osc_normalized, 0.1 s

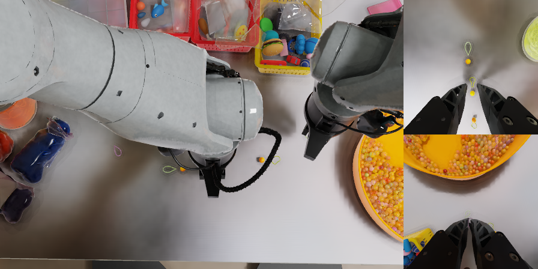R 332 -184 54, 0 0 -100, -85 53 0, 6. L 302 -17 16, 0 -1 -100, 100 -8 0, 19. Camera 102 19 827, 29 -3 -96, -9 -100 0

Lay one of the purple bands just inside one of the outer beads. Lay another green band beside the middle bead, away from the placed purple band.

[-0.016, 0.049, -0.006, -0.003, 0.000, 0.055, 1.00, 0.001, 0.007, 0.035, 0.002, -0.001, 0.006, 0.53]
